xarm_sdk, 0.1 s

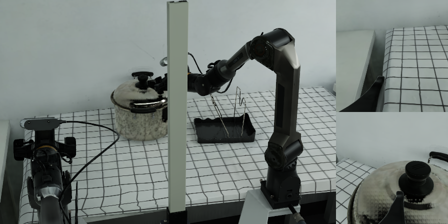R 409 -55 208, 83 48 -27, 50 -87 0, 67. L 176 309 167, 95 6 -30, 3 -99 -11, 100. Camera -843 211 793, 85 -20 -48, -23 -97 0
right.set_servo_cartesian([409.2, -54.7, 208.5, 179.1, -74.5, 30.9])
right.set_gripper_position(565)
left.set_servo_cartesian([176.0, 309.0, 167.0, -159.4, -71.1, -17.9])
left.set_gripper_position(850)

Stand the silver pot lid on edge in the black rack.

right.set_servo_cartesian([416.9, -44.6, 213.1, 177.3, -76.1, 33.2])
right.set_gripper_position(557)
